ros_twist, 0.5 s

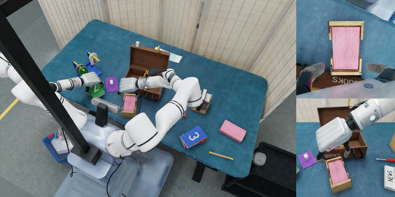R 317 29 121, -1 -1 -100, -35 94 0, 73, tips -4 80 138, -13 141 153, -15 87 76, -34 78 72, -51 80 66. L 299 257 56, -7 -16 -99, 90 -44 1, 76, tips 5 77 139, 18 143 151, 21 87 84, 37 78 73, 54 80 67. Camera -237 -341 1155, 48 22 -85, 42 -91 1

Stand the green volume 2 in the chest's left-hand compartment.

right_twist: {linear: {x: 0.012, y: 0.002, z: 0.086}, angular: {x: 0.03, y: -0.21, z: -0.06}}
right_gripper: {position: 0.081}
right_thumb: {thumb_x: 0.000, thumb_y: 0.000, thumb_z: 0.000}
right_index: {index_x: 0.000, index_y: 0.000, index_z: 0.000}
right_middle: {middle_x: 0.000, middle_y: 0.000, middle_z: 0.000}
right_ring: {ring_x: 0.000, ring_y: 0.000, ring_z: 0.000}
right_little: {little_x: 0.000, little_y: 0.000, little_z: 0.000}
left_twist: {linear: {x: 0.073, y: -0.047, z: 0.052}, angular: {x: -0.14, y: 0.07, z: 0.23}}
left_gripper: {position: 0.028}
left_thumb: {thumb_x: 0.000, thumb_y: 0.000, thumb_z: 0.000}
left_index: {index_x: 0.000, index_y: 0.000, index_z: 0.000}
left_middle: {middle_x: 0.000, middle_y: 0.000, middle_z: 0.000}
left_ring: {ring_x: 0.000, ring_y: 0.000, ring_z: 0.000}
left_little: {little_x: 0.000, little_y: 0.000, little_z: 0.000}
